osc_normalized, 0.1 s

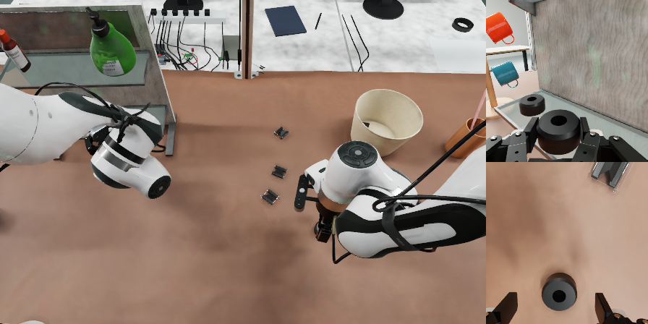R 329 -219 58, -1 -2 -100, 97 -23 -1, 88. L 587 447 157, 70 69 -20, 70 -71 -1, 51. Camera 14 2 887, 53 0 -85, 2 -100 1

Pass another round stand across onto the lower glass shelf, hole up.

[-0.003, -0.005, -0.027, 0.002, 0.002, -0.007, -0.97, 0.029, 0.032, -0.007, 0.000, 0.003, 0.012, 0.76]
